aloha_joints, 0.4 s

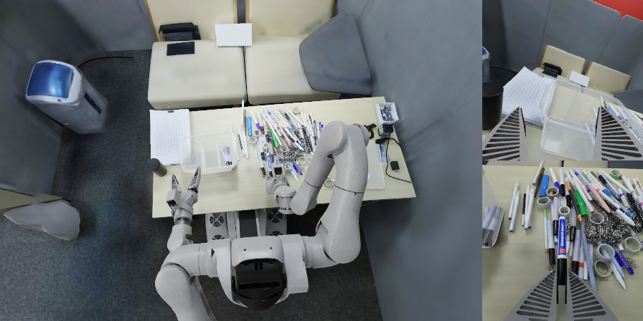R joints 51 -12 -163 -163 149 63 -45, 339 -128 95, 48 2 -87, 6 -100 1, 13. L joints 141 -18 -10 -167 -18 31 -11, 354 272 207, 93 3 -37, 15 -94 31, 119. Camera 33 34 1272, 32 -1 -95, -6 -100 -1
[2.455, -0.318, -0.177, -2.914, -0.311, 0.535, -0.184, 0.99, 0.894, -0.214, -2.842, -2.846, 2.599, 1.102, -0.792, 0.11]

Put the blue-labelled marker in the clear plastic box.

[2.455, -0.318, -0.177, -2.914, -0.311, 0.535, -0.184, 0.99, 1.121, -0.443, -2.641, -2.805, 2.795, 0.674, -0.777, 0.05]
